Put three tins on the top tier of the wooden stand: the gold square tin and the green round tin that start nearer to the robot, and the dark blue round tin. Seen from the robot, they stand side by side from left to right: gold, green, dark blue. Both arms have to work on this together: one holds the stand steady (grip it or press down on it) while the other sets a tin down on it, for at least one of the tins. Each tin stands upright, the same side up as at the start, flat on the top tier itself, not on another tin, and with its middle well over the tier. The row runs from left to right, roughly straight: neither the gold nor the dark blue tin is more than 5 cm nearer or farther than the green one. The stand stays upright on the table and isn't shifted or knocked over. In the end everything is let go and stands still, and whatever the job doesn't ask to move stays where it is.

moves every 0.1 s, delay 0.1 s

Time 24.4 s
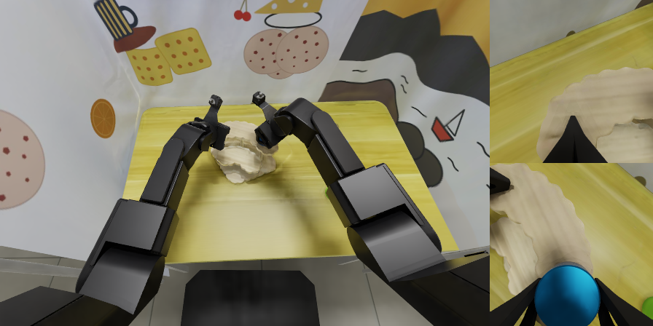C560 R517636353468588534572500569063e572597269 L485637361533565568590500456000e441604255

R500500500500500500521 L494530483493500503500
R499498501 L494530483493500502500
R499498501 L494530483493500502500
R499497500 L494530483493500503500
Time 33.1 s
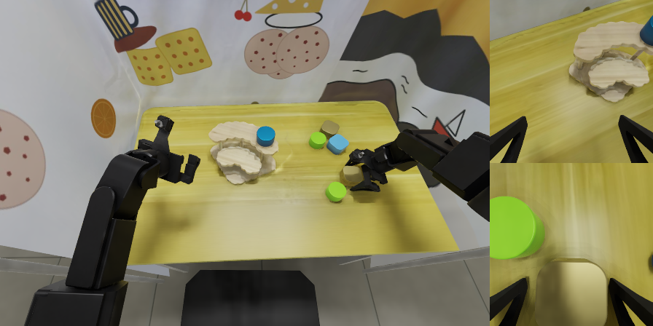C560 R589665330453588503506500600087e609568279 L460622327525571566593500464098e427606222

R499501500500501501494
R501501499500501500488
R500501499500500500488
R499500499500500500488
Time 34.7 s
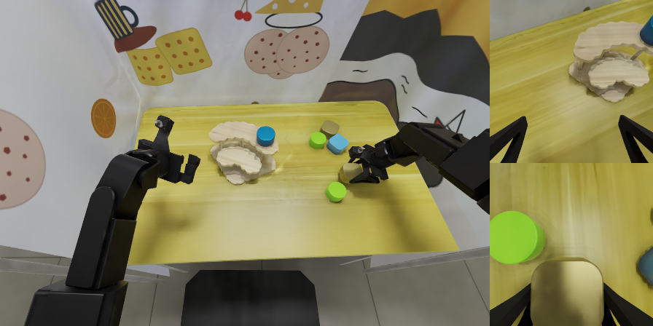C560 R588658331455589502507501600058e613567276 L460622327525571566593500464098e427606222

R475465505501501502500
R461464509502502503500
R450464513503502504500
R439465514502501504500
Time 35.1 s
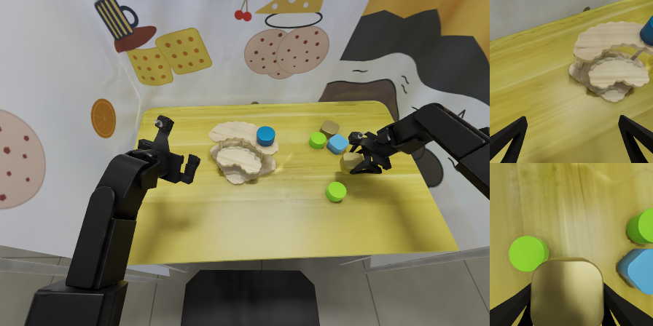C560 R579644334457590504512501599058e615569272 L460622327525571566593500464098e427606222

R433466515502502504500
R433467515502503504500e478516507
R439471513502504503500e481508510
R444475510501502499500
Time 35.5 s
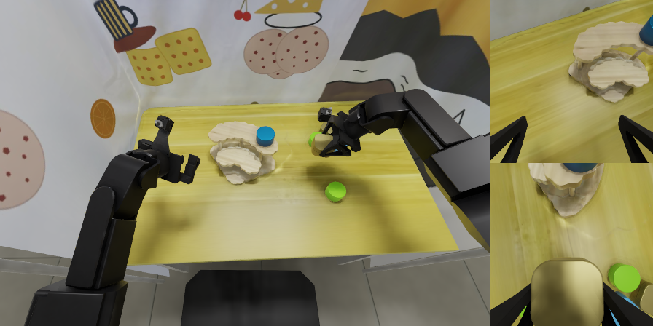C560 R554632340455589507517502598058e605576274 L460622327525571566593500464098e427606222

R440470515502503501500
R431468517503502501500
R430471515502502502500
R432473514502503502500
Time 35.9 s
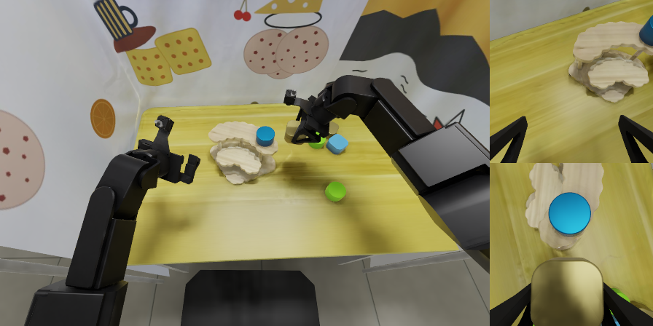C560 R530622348456589511525500597058e594579280 L460622327525571566593500464098e427606222

R434477515501503502500
R433480515501502502500
R435489516501503500500
R439498515500504500500
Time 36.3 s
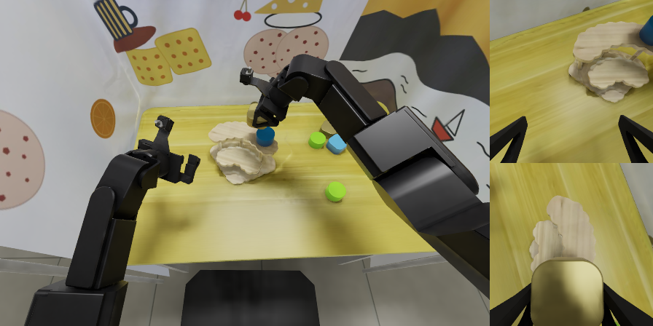C560 R504614355455588516531499595058e576578289 L460622327525571566593500464098e427606222

R448510512499503500500
R455518511498502499500
R471527508498502498500
R482533505498502498500
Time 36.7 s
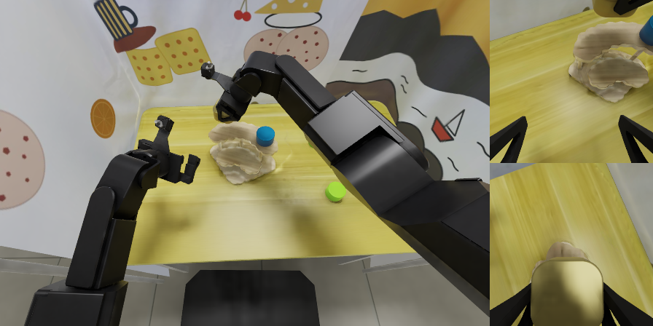C560 R484618360454587517533499594058e560574295 L460622327525571566593500464098e427606222

R494533502498502498500
R501529501498502497500
R502518502
R501511501e498493505
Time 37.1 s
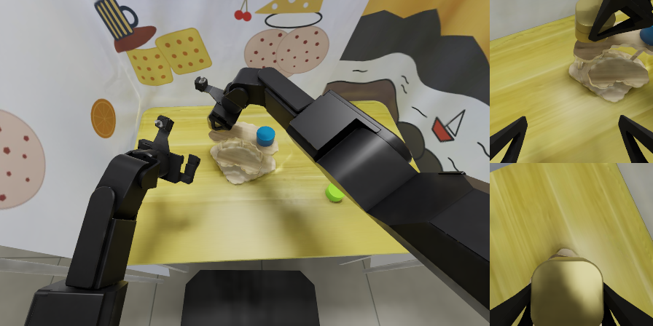C560 R482629360455588516535500594058e555572297 L460622327525571566593500464098e427606222

R501504501e501494505
R503502501
R504501502
R503500502
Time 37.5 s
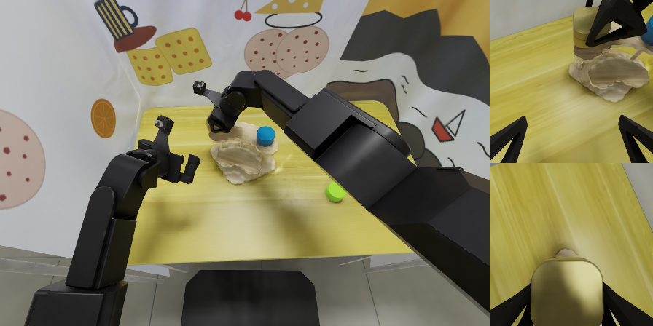C560 R481630360456588516534500594058e554571298 L460622327525571566593500464098e427606222

R503500502
R503500502
R503500502
R503500502
R502500502
R502501501
R502501501
R502501500
R502501500
R502501500
R502501500
hold
R502501500
R502501500
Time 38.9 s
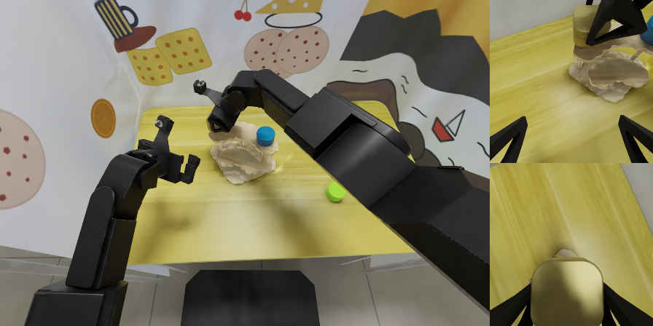C560 R481630360456588517535500594058e554570298 L460622327525571566593500464098e427606222

hold
hold
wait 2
R501504496
R502507493
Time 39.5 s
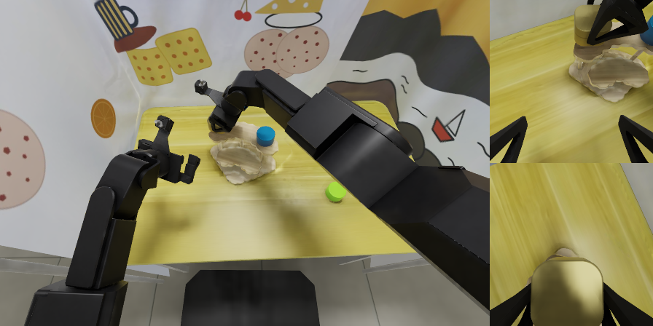C560 R482630361456588517535499594058e555571298 L460622327525571566593500464098e427606222

R501510493
R500513494
R499511497
R500511498
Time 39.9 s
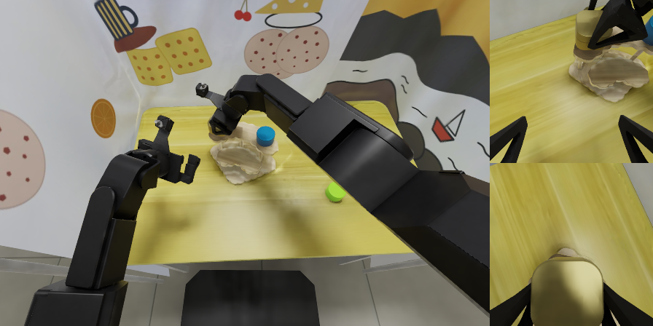C560 R482632359455588517535500594058e555572297 L460622327525571566593500464098e427606222

R501512498
R501509499
R499507499
R498507498
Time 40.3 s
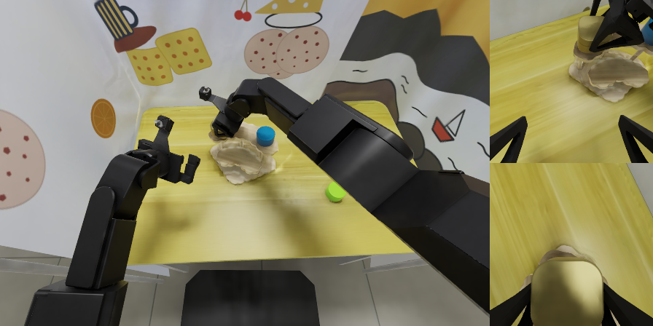C560 R483635360456588517536500593058e555572297 L460622327525571566593500464098e427606222

R496505497
R495503497e497496503
R495502497e497496503
R497502498
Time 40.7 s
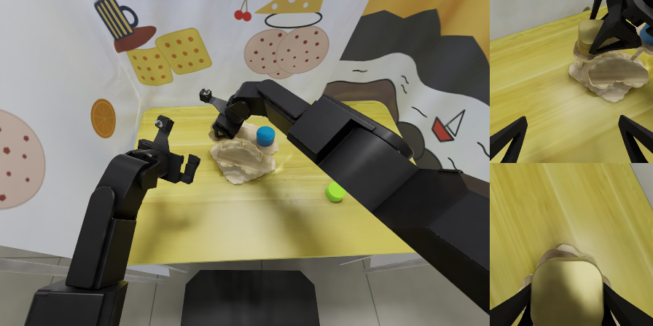C560 R482636359455588516536501593058e555571297 L460622327525571566593500464098e427606222

hold
hold
hold
R500501500500500499531
R500502500500500499531
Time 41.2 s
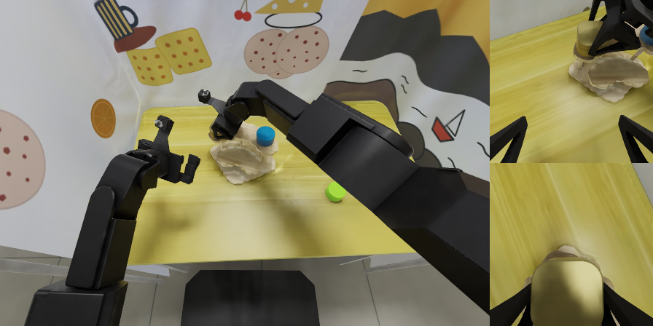C560 R482636359456588516536500593066e555571298 L460622327525571566593500464098e427606222

R499500500500500500522
hold
R498499500
R498500500
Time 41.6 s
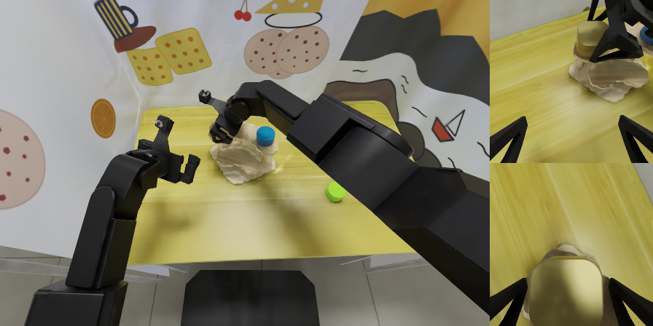C560 R483636359456588516536501593087e555571298 L460622327525571566593500464098e427606222

R498499500
R498497500
R498494500
R497485500
R497478501
R497467500501500503500
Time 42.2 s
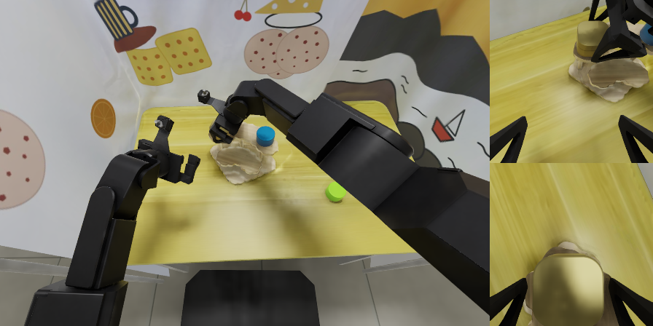C560 R482631358458589515535500594087e557571297 L460622327525571566593500464098e427606222

R505464500
R520468494502501503500
R533476485502502503500
R550491476501503502500
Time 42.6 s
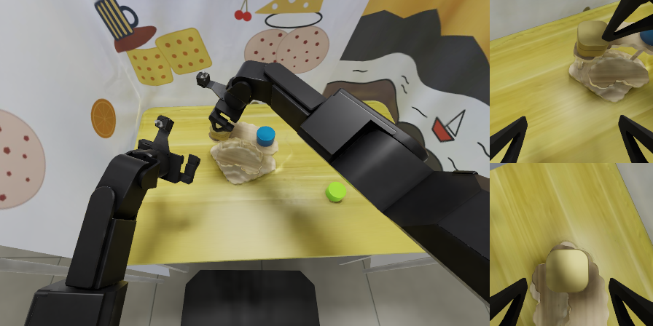C560 R489621356458589517537500593087e566574294 L460622327525571566593500465098e427606222

R556497474501503502500
R557500474501504502500
R557502474502504502500
R557506473502504502500
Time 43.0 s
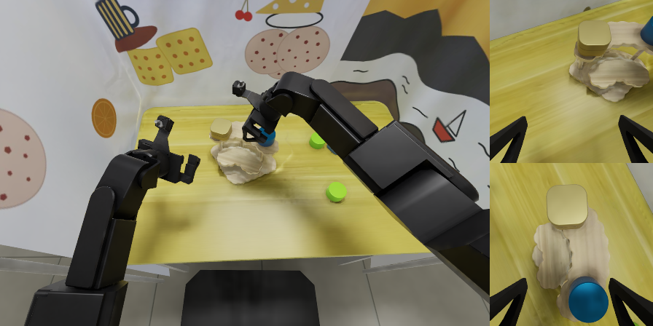C560 R512622346459589520542500591087e586582281 L460622327525571566593500464098e427606222

R558509472501505501500
R558512473500506501500
R557512474500505501500
R558515474500505501500
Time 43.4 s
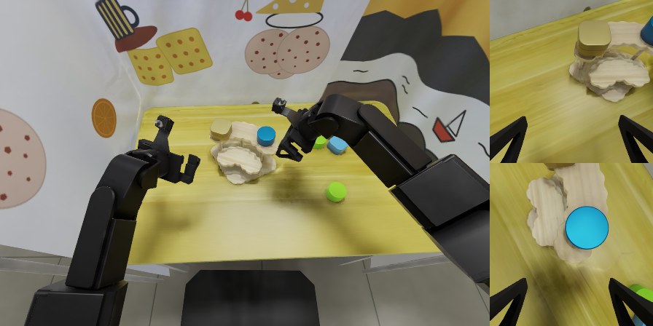C560 R535627336460589523549500587087e603584265 L460622327525571566593500464098e427606222

R559517474501506500500
R557520473500505500500
R553522474500504500500
R549522479500504499500
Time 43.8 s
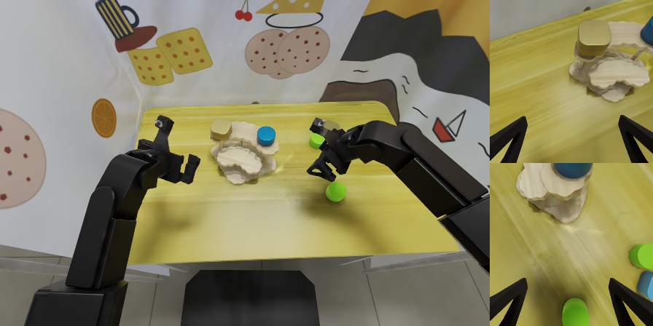C560 R556635327459588526555500584087e617581251 L460622327525571566593500464098e427606222

R545522481499504498500
R537522484499503498500
R533523486499503498500
R525522490
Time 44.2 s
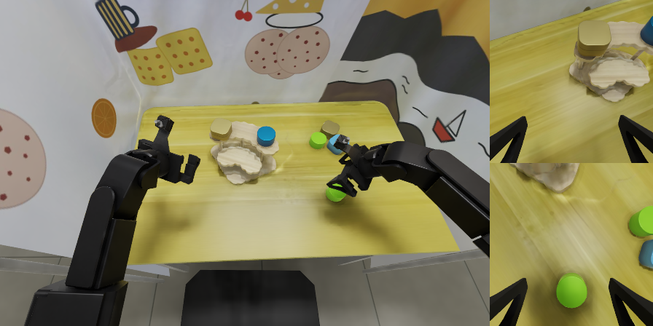C560 R568642321460588528557500582087e623578244 L460622327525571566593500464098e427606222

R520521492
R513515495
R509512495
R506508495
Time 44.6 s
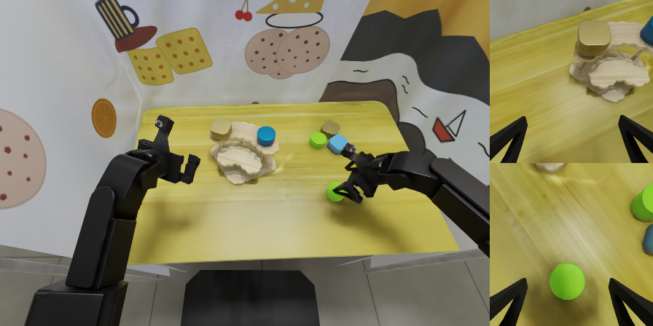C560 R573647320461588528558499582087e624578242 L460622327525571566593500464098e427606222

R504505496
R502504496
R503504496
R502504496
R502504496
R502504496
R502504496
R502504496
R502503497
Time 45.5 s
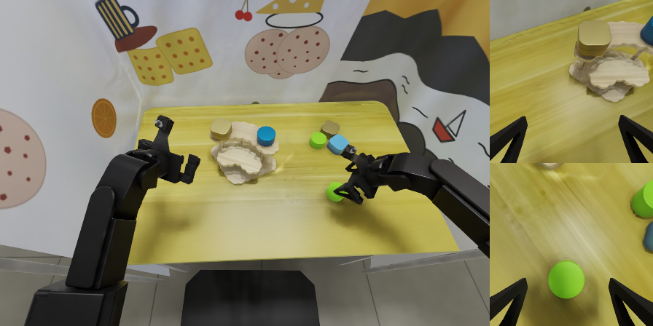C560 R573648319462588528558500581087e624578242 L460622327525571566593500464098e427606222

R502502499
hold
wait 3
R500503499
R500506499
